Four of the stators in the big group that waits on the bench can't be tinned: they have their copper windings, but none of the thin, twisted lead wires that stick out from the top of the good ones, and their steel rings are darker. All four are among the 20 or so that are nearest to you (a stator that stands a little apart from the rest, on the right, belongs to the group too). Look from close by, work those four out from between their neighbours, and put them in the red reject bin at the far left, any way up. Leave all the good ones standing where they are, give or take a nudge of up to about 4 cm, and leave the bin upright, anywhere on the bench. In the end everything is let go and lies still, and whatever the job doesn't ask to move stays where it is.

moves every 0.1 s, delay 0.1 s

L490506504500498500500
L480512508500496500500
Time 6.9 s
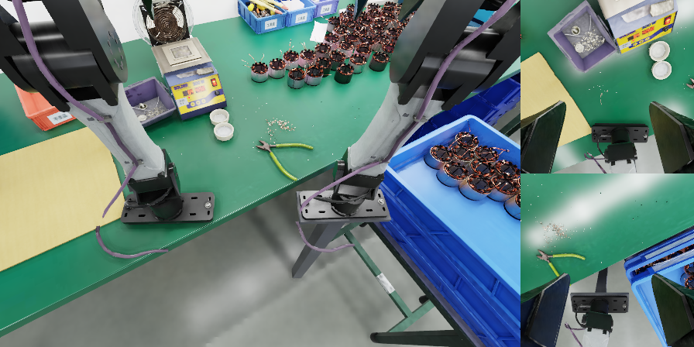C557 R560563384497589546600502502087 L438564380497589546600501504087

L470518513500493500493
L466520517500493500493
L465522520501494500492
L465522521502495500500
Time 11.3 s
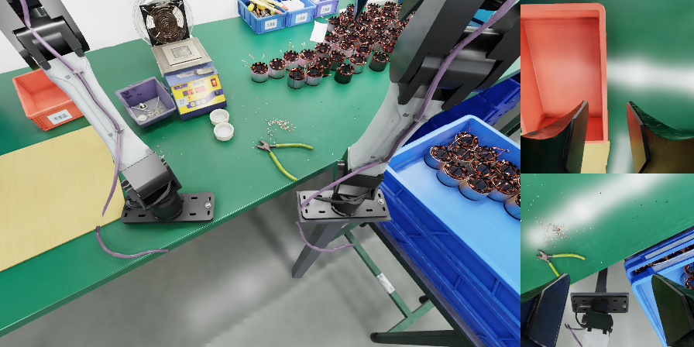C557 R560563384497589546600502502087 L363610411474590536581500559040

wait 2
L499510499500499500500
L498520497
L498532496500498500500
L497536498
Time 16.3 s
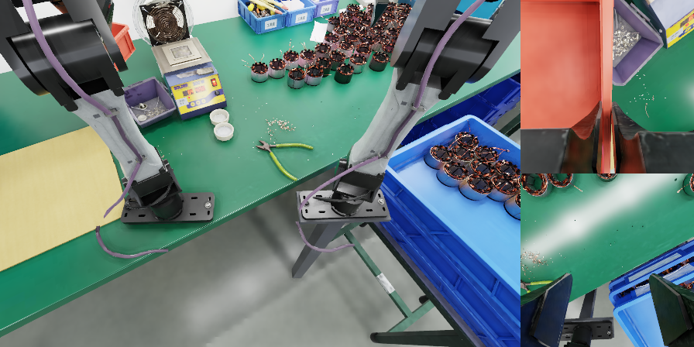C557 R576573397501586552600500498082 L420589381509590543597503475008

R527514538509498500500 L555495483498522496492
R528515539509498500500 L555495482498522496492
R528515538510498499500 L554496482498522496492
R528515538510498499500 L553496481498522496492
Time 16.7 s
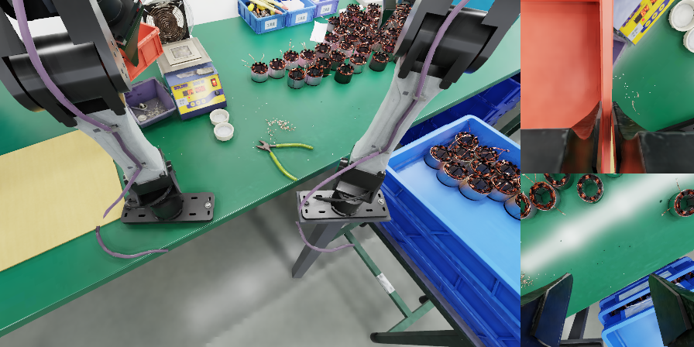C557 R586580408502582557600499497081 L436588378518590541589503454008

R528514537510498499495 L553497481497522496492
R528514538510498500495 L552497482497521496492
R528514538510498500495 L552499483497521496492
R529512539510498499500 L550501485497521496492
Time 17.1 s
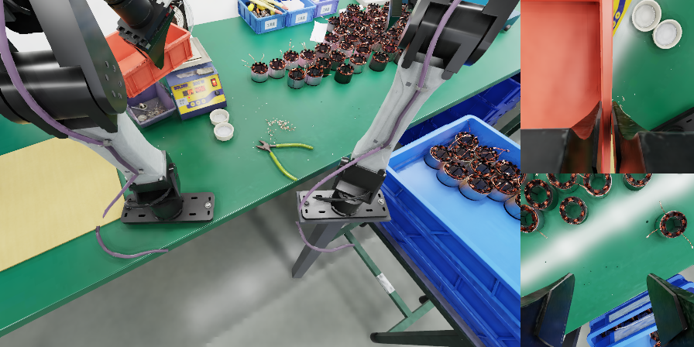C557 R595586416502579561600499497076 L451588376526589536577503436008

R530508540511498498500 L550502488496520497492
R531505541512498498500 L549502491497520497492
R532502541513499497500 L548502494497519497492
R532503540512499497500 L546504497497518497492
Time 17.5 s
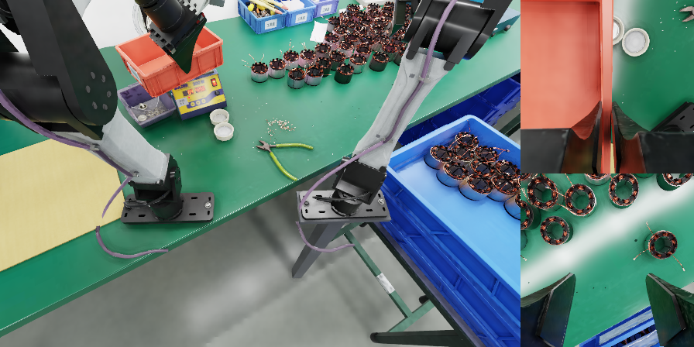C557 R603593425503577564600499496075 L466589374534590529561502421008

R531504540512498498495 L546506500497518498492
R531504540512498498495 L547507503498519498492
R532505539512498498500 L548505505498519498492
R532505539512499498500 L548502506499519498492
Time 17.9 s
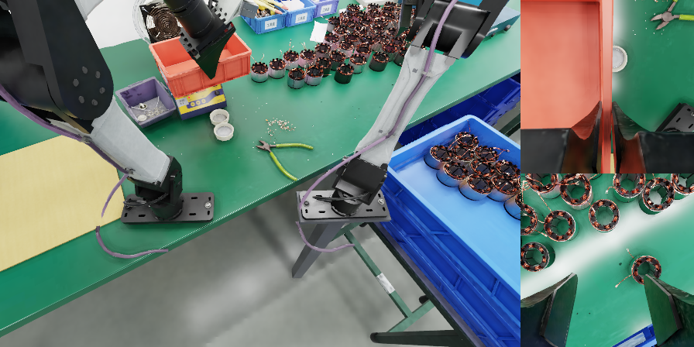C557 R611597434504573568600499495071 L478592373538590520547500412008

R531505539512499498500 L549500507500519497492
R531506539511499498500 L550497508502519497492
R530508538511498498500 L549500507502519496492
R530510537511499498500 L548504507501519496492
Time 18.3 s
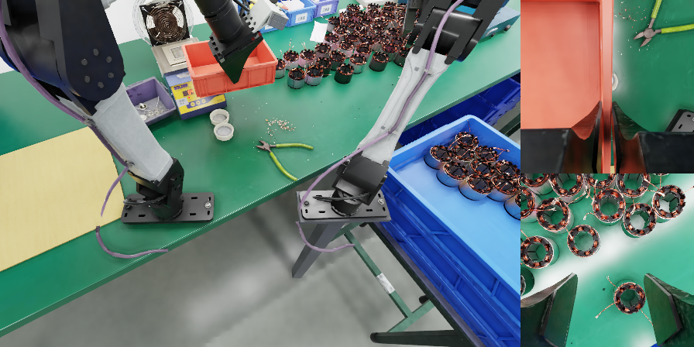C557 R620602443505568573600498495071 L491595373540591512531499405008

R529513534510499498500 L544512507501518497492
R528515533510499498500 L542517507501517496492
R525513530510499499500 L539519507501515496492
R521511525509499499500 L535520506500514496492
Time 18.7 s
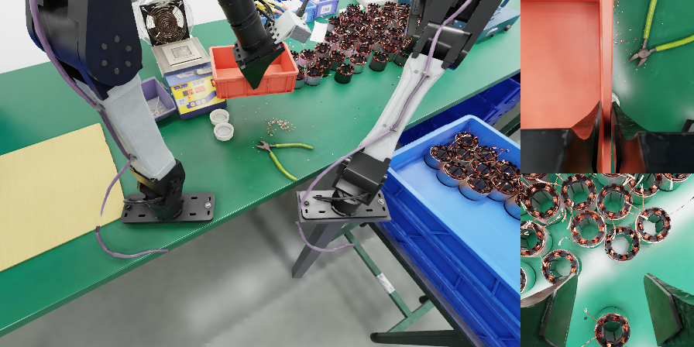C557 R629610453507564577600496494071 L503601375541591507516500401008

R517506521508499499500 L529521503499512497492
R513501517507499499500 L525520501499511497492
R509498515507499500500 L521517498498510497492
R507497512506499500500 L519515497498510497492
